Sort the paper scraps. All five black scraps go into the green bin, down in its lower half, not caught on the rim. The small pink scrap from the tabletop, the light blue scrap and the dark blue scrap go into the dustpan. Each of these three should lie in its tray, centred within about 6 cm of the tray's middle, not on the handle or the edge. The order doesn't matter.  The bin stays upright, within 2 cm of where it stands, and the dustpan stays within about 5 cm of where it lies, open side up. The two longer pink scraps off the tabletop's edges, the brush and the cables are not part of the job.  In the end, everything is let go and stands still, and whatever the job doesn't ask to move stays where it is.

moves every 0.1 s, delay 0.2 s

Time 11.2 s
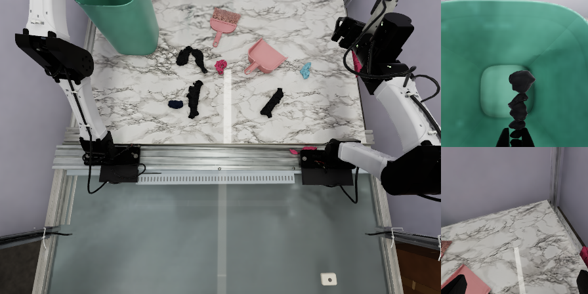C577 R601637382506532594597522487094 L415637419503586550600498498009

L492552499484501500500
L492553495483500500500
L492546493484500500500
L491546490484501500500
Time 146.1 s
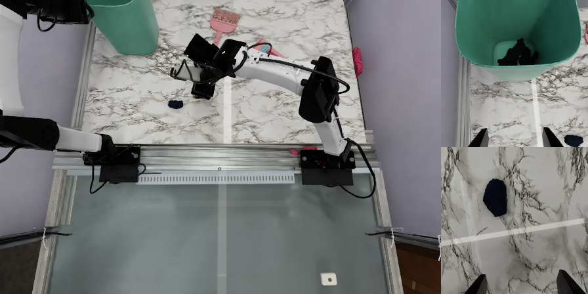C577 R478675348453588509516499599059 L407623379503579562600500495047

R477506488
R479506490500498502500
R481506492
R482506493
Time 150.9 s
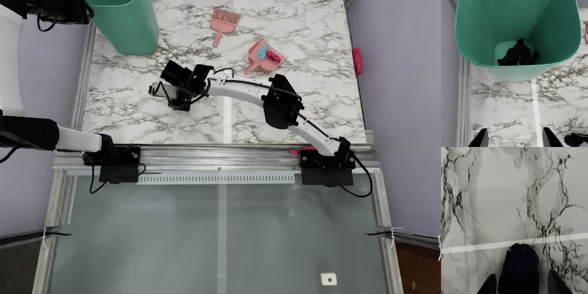C577 R455695344448585507511499599041 L407623379503579562600500495047

R501500501500500500494
R502500501500500500494
R502500501500500500494
R502500501500500500494
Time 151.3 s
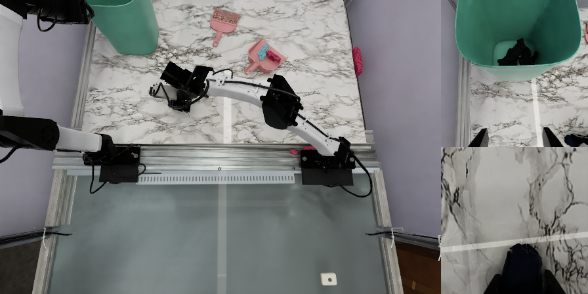C577 R455696344449586507511499599032 L407623379503579562600500495047

R501499501500500500494
R501497501500500500494
R501497501500500500494
R501497501500500500495
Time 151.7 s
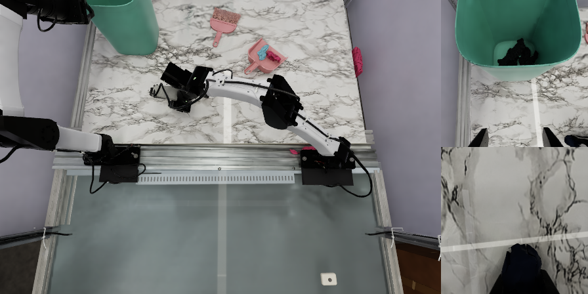C577 R455697344449586506511499599026 L407623379503579562600500495047

R501497501500500500495
R503485500500500500507
R505472500
R508451499
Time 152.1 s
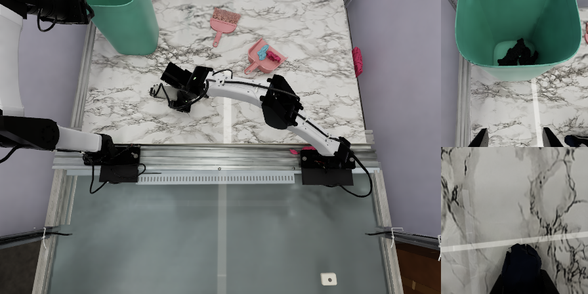C577 R455697344449586506511499599026 L407623379503579562600500495047

R511429499
R507431500
R504443501502500503500
R505464500
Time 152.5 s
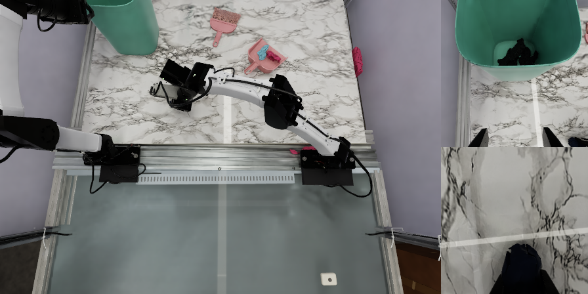C577 R457691343451587505511500599026 L407623379503579562600500495047

R504480500
R503485500
R500484501
R499485502501499503500
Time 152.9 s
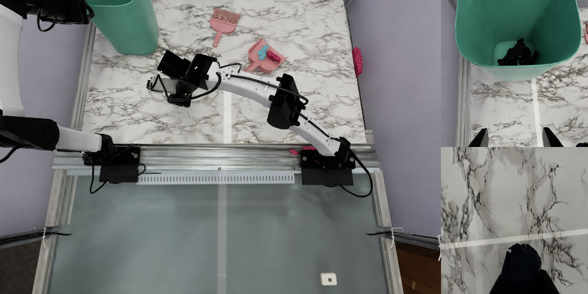C577 R458683342451587505511500599026 L407623379503579562600500495047

R499487502501499503500
R499490502
R499492502
R500495502
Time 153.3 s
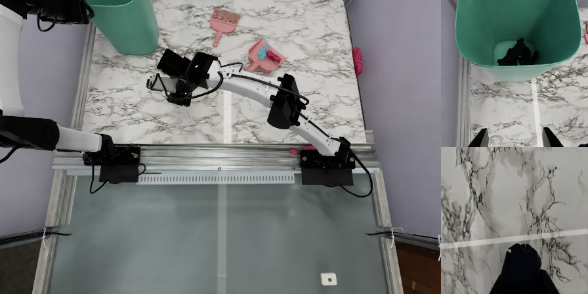C577 R458680342450587506511500599026 L407623379503579562600500495047

R500498502
hold
R500503501
R499506500
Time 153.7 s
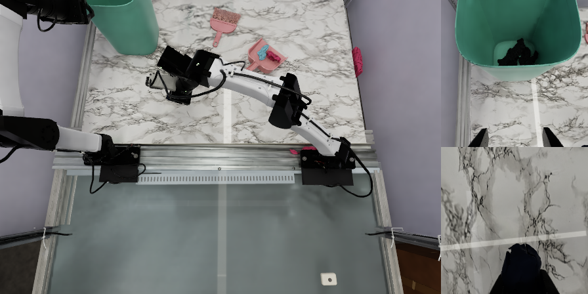C577 R458677343449586507511499599026 L407623379503579562600500495047

R499506499
R500506499
R500506499
R500505499
hold
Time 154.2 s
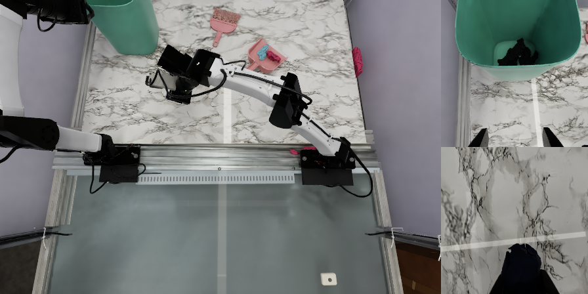C577 R458679343449586507511499599026 L407623379503579562600500495047

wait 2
R510497509500499499500
R522495518500497499500
R534494525499495498500
R541490530499495499500
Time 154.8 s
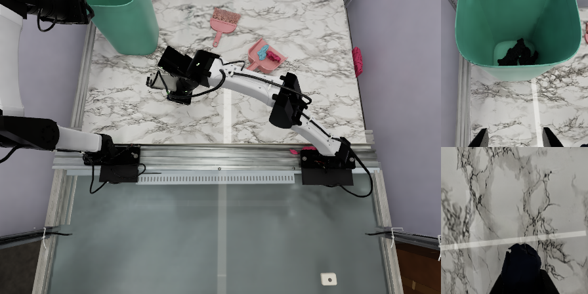C577 R459679344450586506510499599026 L407623379503579562600500495047

R538484530500493501500
R524486516500494502500
R523490511500492501500
R527495511499492500500
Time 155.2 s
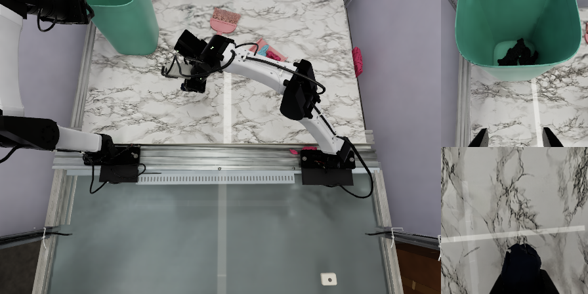C577 R473677356452587505509499600026 L407623379503579562600500495047

R535498512498491499500
R529496511498494500500
R532493515499494501500
R532493513499493501500
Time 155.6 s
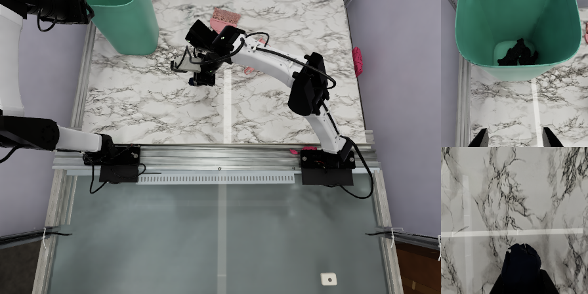C577 R481676360452588502504500600026 L407623379503579562600500495047

R537496512498492500500
R527496507498493500500
R532498509498494500500
R535500507498493499500
